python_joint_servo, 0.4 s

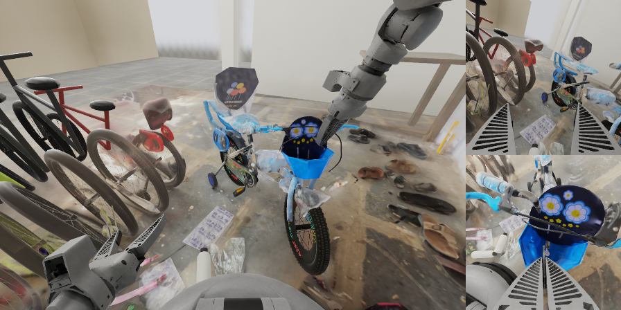R joints 87 -41 -138 -75 109 -70 21, 587 -272 688, 23 18 -96, 44 -90 -6, 3. L joints 125 -18 -8 -165 -17 23 -13, 345 263 569, 95 1 -33, 12 -94 32, 119. Base. Camera 40 25 997, 83 0 -56, 0 -100 0
right.servo_j([1.512, -0.708, -2.404, -1.311, 1.901, -1.223, 0.369])
right.gripper.move(0.003)
left.servo_j([2.182, -0.312, -0.148, -2.883, -0.302, 0.399, -0.223])
left.gripper.move(0.119)
base.move(0.000, 0.000, 0.000)

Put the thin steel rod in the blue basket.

right.servo_j([1.427, -0.643, -2.468, -1.243, 1.952, -1.120, 0.364])
right.gripper.move(0.000)
base.move(0.000, 0.000, 0.001)
